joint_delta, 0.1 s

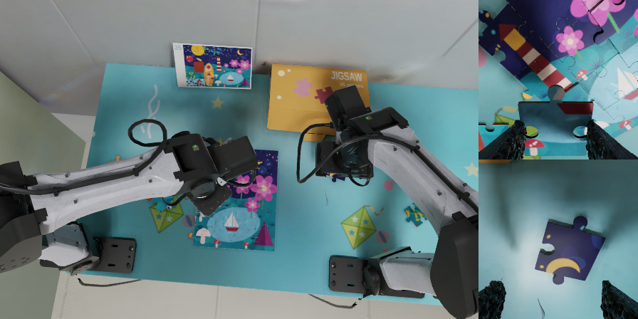R joints 24 88 53 -55 0 22, 223 -214 41, -1 0 -100, 2 -100 0, 67. L joints -61 94 67 -62 0 -20, 138 64 72, -1 1 -100, -66 -76 0, 42. Camera 3 -17 854, 27 2 -96, 8 -100 0

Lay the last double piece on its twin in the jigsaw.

R472491466557500637501 L349529489549503076490
